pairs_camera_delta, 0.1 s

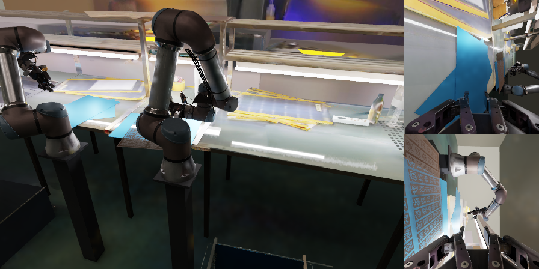R -246 -149 1494, -96 -17 24, 3 -86 -50, 45. L -932 -287 1752, 73 68 -2, 53 -58 -62, 35. Camera 743, 0 -87 -50

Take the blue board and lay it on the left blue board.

R: grip=+1 | L: position x=-3 y=-9 z=-4 rotation rx=+0.2 ry=-0.1 rz=+0.1
